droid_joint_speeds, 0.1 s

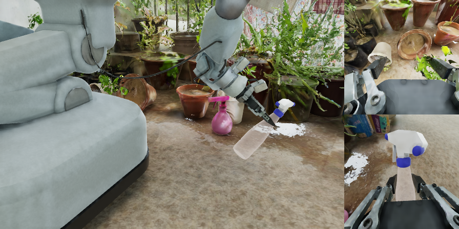R joints -93 18 4 104 101 33 63, 226 -614 174, 25 -69 -68, -90 -42 10, 41. L joints 115 -72 -30 -123 -12 14 -2, 299 210 230, 81 -13 -58, -16 -99 0, 101. Camera -751 -741 588, 82 43 -39, 47 -88 0

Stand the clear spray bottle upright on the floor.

[0.33, 0.49, -0.21, -0.29, -1.15, 0.24, 0.60, 1.00, 0.00, 0.00, 0.00, 0.00, 0.00, 0.00, 0.00, 0.00]
